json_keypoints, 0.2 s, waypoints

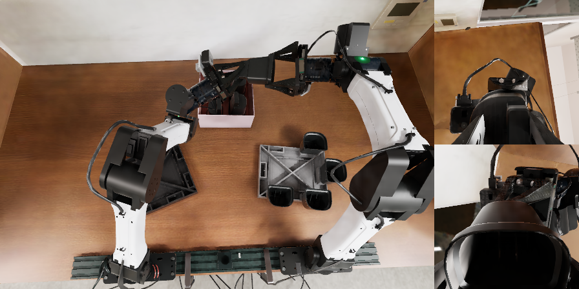R 461 -128 300, 22 95 -20, -96 17 -22, 76. L 485 -57 280, 36 -88 30, -15 27 95, 32. Camera 66 22 794, 37 -1 -93, -4 -100 -1
{"right": {"points": [434.7, -242.8, 324.5, 507.0, -136.5, 311.0, 414.5, -120.0, 289.4]}, "left": {"points": [441.1, 48.4, 243.6, 480.8, -50.2, 305.2, 488.7, -64.3, 255.2]}}

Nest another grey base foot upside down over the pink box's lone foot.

{"right": {"points": [434.9, -242.9, 324.3, 503.6, -135.8, 310.1, 418.0, -120.7, 290.1]}, "left": {"points": [439.7, 46.4, 250.2, 478.5, -52.1, 312.4, 486.4, -66.4, 263.4]}}
